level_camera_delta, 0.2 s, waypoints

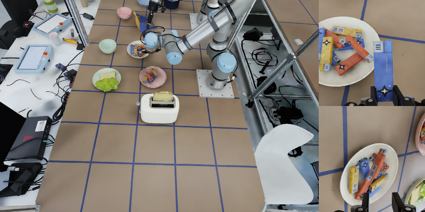R -46 832 1162, -27 78 -57, 8 -57 -82, 33. L -14 886 952, 0 82 57, 99 -10 14, 25. Camera 999, 5 87 49, 100 -5 0

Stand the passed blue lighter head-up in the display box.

R506496476494502498501 L495497517506505504475
